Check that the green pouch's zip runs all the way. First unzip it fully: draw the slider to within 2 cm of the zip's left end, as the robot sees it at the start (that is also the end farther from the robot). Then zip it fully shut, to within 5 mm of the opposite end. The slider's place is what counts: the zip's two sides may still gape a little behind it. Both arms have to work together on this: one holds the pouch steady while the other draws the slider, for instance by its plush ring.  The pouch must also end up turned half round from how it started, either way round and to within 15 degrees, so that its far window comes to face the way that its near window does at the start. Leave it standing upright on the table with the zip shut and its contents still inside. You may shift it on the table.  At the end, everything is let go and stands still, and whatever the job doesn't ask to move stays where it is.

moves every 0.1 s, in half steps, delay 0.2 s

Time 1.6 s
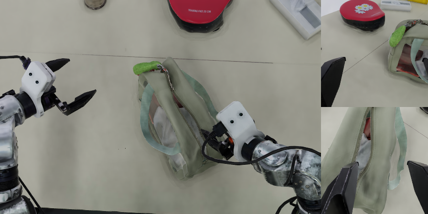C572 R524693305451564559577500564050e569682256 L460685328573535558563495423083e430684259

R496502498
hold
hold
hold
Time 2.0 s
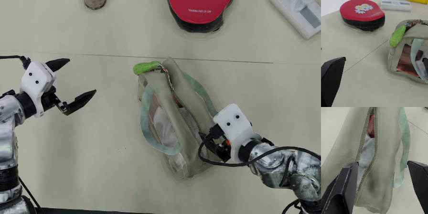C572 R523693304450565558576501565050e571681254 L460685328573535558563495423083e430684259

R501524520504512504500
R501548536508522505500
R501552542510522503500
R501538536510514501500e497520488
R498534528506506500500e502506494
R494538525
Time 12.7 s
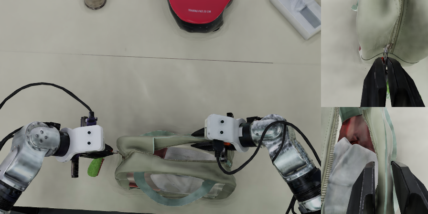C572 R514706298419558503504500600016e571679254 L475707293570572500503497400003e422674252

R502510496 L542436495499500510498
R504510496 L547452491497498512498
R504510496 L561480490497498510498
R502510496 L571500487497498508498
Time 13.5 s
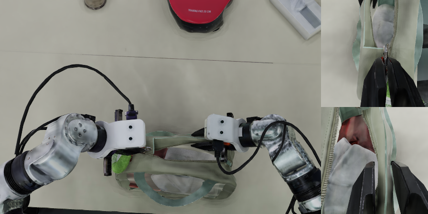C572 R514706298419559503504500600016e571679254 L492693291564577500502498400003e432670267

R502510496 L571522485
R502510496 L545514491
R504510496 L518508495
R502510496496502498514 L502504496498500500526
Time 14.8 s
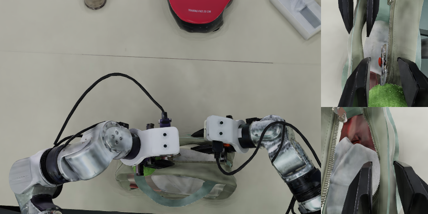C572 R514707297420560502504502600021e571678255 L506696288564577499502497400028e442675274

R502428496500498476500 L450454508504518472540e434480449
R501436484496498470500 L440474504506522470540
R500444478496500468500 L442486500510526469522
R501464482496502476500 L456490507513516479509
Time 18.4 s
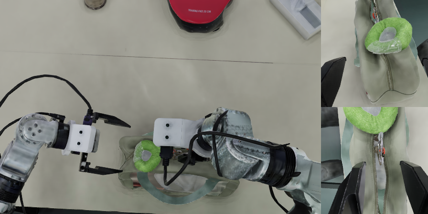C572 R507690290463593500507503600034e557653269 L482693291589543488481513403083e424679253

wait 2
R496512500 L509518491
R492526501500498500500 L519536483
R490532501 L523540484
R490530501500496500500 L521538490
R490522501 L516524505
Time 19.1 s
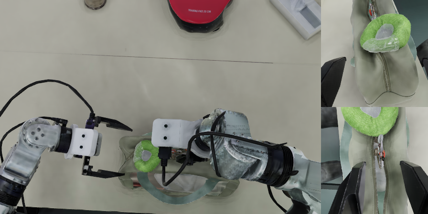C572 R506692290463593500506503600034e557654270 L484697289590543488482512402083e424681252

R492520501e498500500 L511514513
R494518500e500498500 L507516514488492505500
R496520496 L506524506474486506500
R496520498 L506524496472486506500
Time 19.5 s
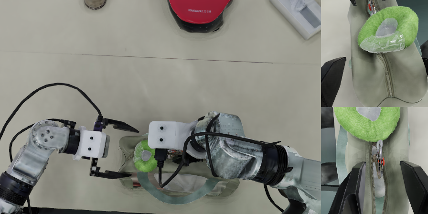C572 R504695290462593501505501600034e556657271 L486700290590543488481513403083e426683253

R494522498 L503518492478490504500
R496516498498500498465 L503508490488496501460
R498510498498500498465 L504504494494500500460
R502506498498500498479 L504502496496502500460
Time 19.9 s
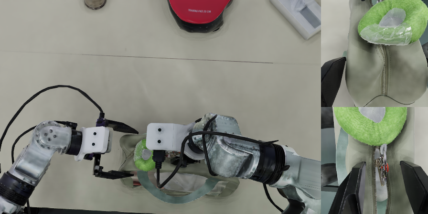C572 R503698290462593500505502600021e556657271 L487703291589543490489499401079e426683253

R502506498 L504504496498502500460
R502506498 L504504498498500500460
R502504498 L504502498
R526508494 L504502496
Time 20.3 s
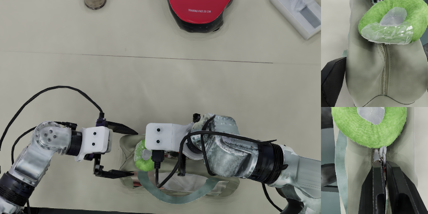C572 R503698290463593501505501600003e556658271 L487703291589543490490498401079e426683253

R549512490 L504502496
R571510487 L504504496
R584508490498502498497 L502504498
R568506493
R566498491500500506497 L498504500
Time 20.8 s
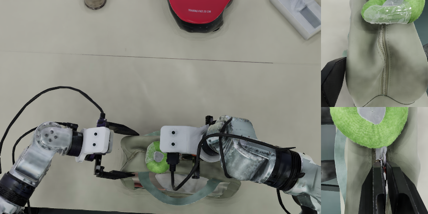C572 R511698289461592499504502600003e563657266 L487703290590543489489498401079e426683253

R572488491499500514497 L498504500
R556488492501498512497 L498504500
R544496493502496522497 L498504500
R544504493502498532497 L498504500
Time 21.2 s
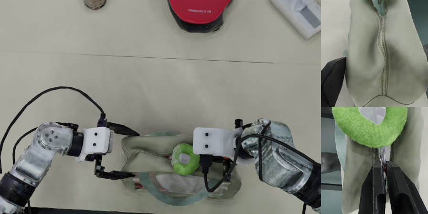C572 R523697288456590500506503600003e572657255 L487703290590542489489497401079e426683253

R548512495503500542497
R542524495503500542497
R538536495501502542497
R536544495499506540497
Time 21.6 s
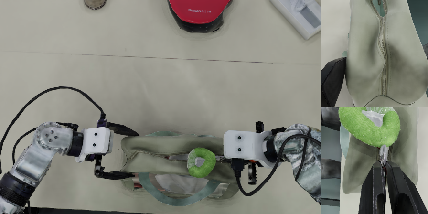C572 R529696286437578500501501600003e578658245 L487703290590543489489497401079e426683253

R532556498497506540497
R532568498495508540497
R524572496495506538497 L502502498
R511560489499500538497 L504502496
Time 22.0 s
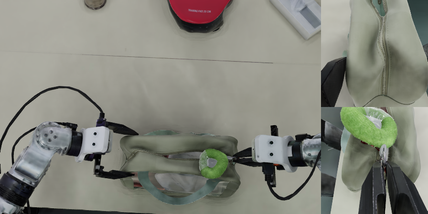C572 R536700287419559503503499600003e580662240 L487703290590543490490498401079e425683253

R503546492502498534497 L504502496
R501548492502498528497 L504502496
R499532492499500516497 L504502496
R498526494494502506497 L506502496
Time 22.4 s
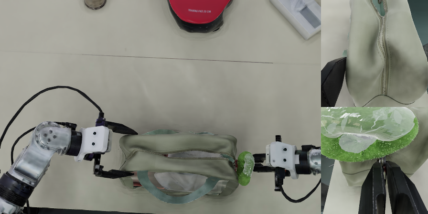C572 R539711286408539503503499600003e579674242 L486703291589544490490498400079e425683253

R495522490492504503497 L506502496
R495522490490504501497 L506502496
R495516490490502501521 L506502496
R495510490490502501521 L506502496
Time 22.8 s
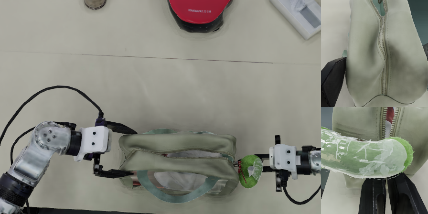C572 R539711287407536504503497600003e578677243 L486703291589544491491498400079e425683253

R523502484494510502515 L506502496
R555496484496522502500 L504502496
R573494485500534506533 L504502496
R571494487503536508532 L502502496
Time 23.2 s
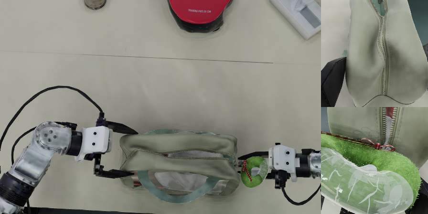C572 R541713285407537507508502600023e578677241 L487703291590544490490498400079e425683253

R546494493502524506519 L502502496
R540496493504522506500 L502502496
R541502489502524506500 L502502496
R545506485503526508500 L502502496
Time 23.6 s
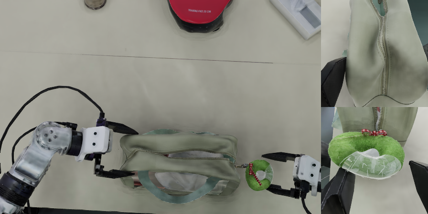C572 R551712284409533524526501597054e580676235 L487703291590543490490498401079e426683253

R529500490502516504500 L502502496
R526500492502514504500
R523504488500512504500
R525506488500514504500
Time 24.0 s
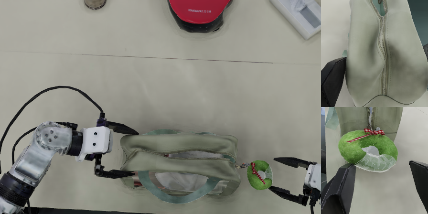C572 R556713283411530534536501593054e580676233 L487703291590543490490499401079e426683253

R521506488500512504500
R519506489500512502500
R521506488498512502500
R521506488498512502500
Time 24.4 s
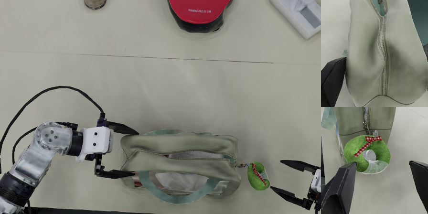C572 R559714282413527540542501591054e580677231 L487703291590543490490499401079e426683253

R517504491498510502500
R509504491498506502500
R505504492
R505504492
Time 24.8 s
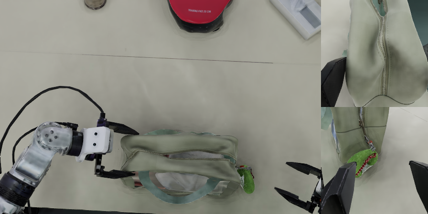C572 R562714281415526545547501588054e580678230 L487703290590543490490499401079e426683253

R505506492
R505506492
R503506492
R503506492
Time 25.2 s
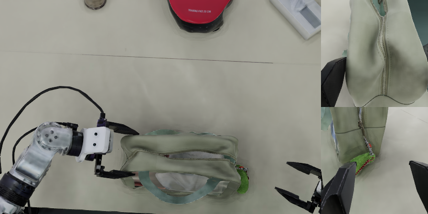C572 R562714281415525546547500588054e580678230 L487703290590543490490499401079e425683253

R503506492
R503506492
R503504492
R503504492
R503506492
R505506492
R503504492 L490500505500492500490
R503504492 L481500511500482500490
R503504492 L465500520500466500490
R505506492 L454500529500454502490
R505506492 L446500536502448506490
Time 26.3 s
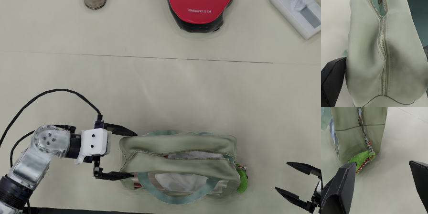C572 R562714281415525546548501588054e580678230 L486703290591541493494498400079e424682251

R503504492 L443500540502446506490
R503504492 L441500544504446506490
R503504492 L439500546504446506490
R505504492 L439500546505444508490
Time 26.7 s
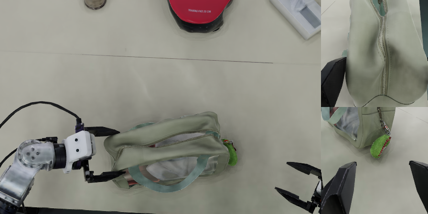C572 R562714281415525546548501588054e580678230 L479703292590540514518495402079e420679242

R505504492 L437500549505442510490
R503504492 L437500549505444510490
R503504492 L437500549503444508490
R503504492 L439500548503444508490
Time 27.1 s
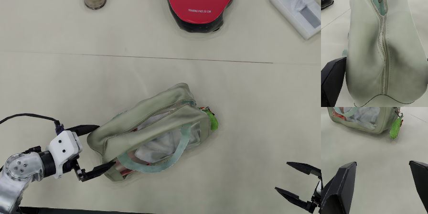C572 R562714281415525546548501588054e580678230 L470703297581541541547495412079e418675235

R505506490 L441502548503444508490
R505506490 L443502546503444508490
R505506492 L447496546504444506490
R503504492 L443498544502444506490
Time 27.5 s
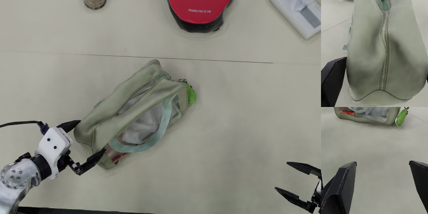C572 R562714281415525546548501588054e580678230 L463704302568543560568494427079e418675232

R503504492 L443500542502446506490
R503504492 L441502540501444508490
R505504492 L443502538501444508490
R505504492 L445502538498444506490e507528514
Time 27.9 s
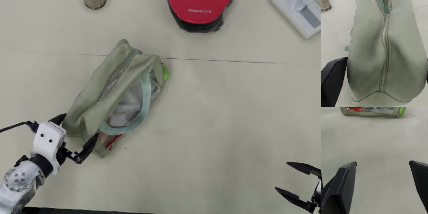C572 R562714281415525546548501588054e580678230 L457703308548543576586494449078e418677231

R505504492 L445502538498446506490e509532519
R503504492 L447504538498446506490
R503504492 L451504538498446506490
R504504494 L451504538498444506490
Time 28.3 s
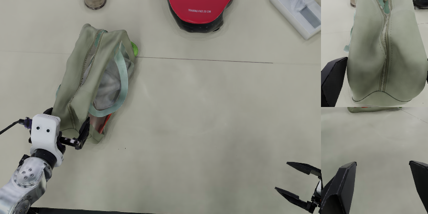C572 R562714281415526546548501588054e580678230 L451703315522544587597494478078e420682235

R504504494 L448506536498444506490
R504504494 L449504538498444506490
R502504494 L450506536496446506490
R504504494 L452508535496444506490
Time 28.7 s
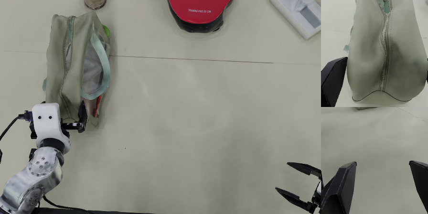C572 R562714281415526546548501588054e580678230 L447703321501544590600495502078e423687242

R504504494 L452506535496444506490
R504504494 L456506529496450506490
R502504494 L458506523496456506490
R502504494 L465506511496470506490
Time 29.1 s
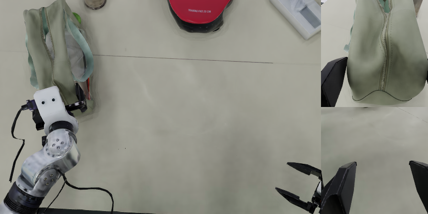C572 R562714281415526546548501588054e580678230 L443703329477545586596495528078e429691251

R502504494 L470506500496480506490
R504504494 L475504494496488506514
R504504494 L475504494496488506506
R502504494 L475504494498488506505
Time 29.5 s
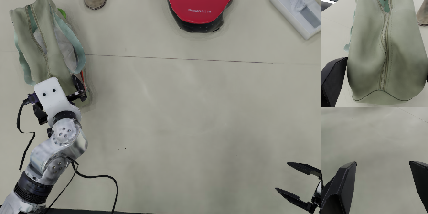C572 R562714281415526546548501588054e580678230 L441703332468545583592494539078e433693255

R502504494 L484490501504492502500
R502504494 L486484503506492502500
R502502496 L486484503506492502500
R502502496 L490466499506492502500
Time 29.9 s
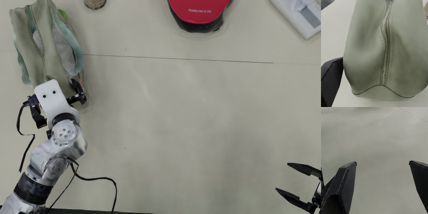C572 R562714281415526546548501588054e580678229 L440706330465548581591499540083e433693255

R502502496 L492448495506492502500
R504504496 L506430470514502505500
R502504496 L520414448529514508500
R502504496 L517430461526512506500
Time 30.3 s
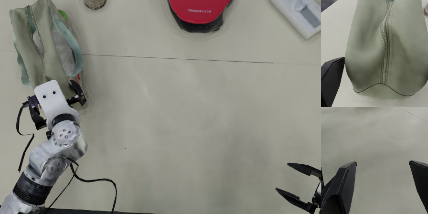C572 R562714281415526546548501588054e580678229 L440704329464548580591501541083e432692254

R502502496 L509446485520502501500
R502502494 L496462504514494497500
R502502496 L490470505512492497500
R502502496 L490472507510494497500
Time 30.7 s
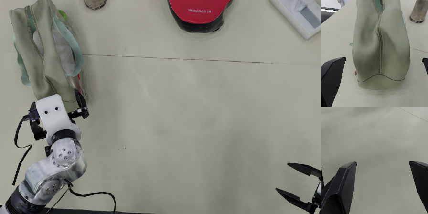C572 R562714281415526546548501588054e580678229 L443698322470541586595501533083e429692250

R502504496 L490472507510494497500
R502502496 L490474505510494499500
R502502496 L488474505510492499500
R502502496 L488474505510492499500
